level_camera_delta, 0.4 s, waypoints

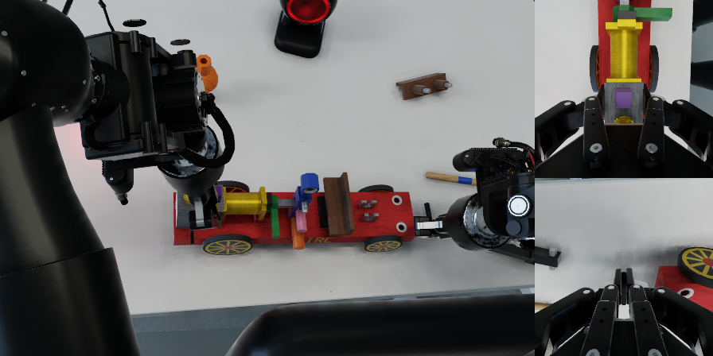R 400 846 329, -2 97 26, -100 0 -7, 8. L 52 779 326, 26 97 2, 8 0 -100, 41. Camera 883, 15 89 42, 99 -16 0

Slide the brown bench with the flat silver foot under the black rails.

R495501475499509500492 L497498505500510500459
